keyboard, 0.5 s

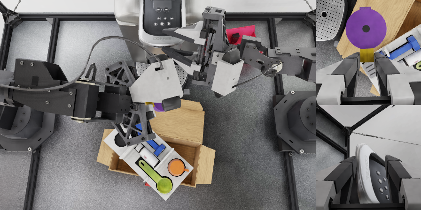R 10 456 267, -95 13 29, 8 -80 60, 33. L -31 503 144, 36 90 23, 29 12 -95, 16. Camera 815, -2 96 27, 100 2 0

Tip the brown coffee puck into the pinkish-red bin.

R> a1 f49 s11 i18 e1 l3 x1 L> a11 f8 s5 k8 e17 l4 x15
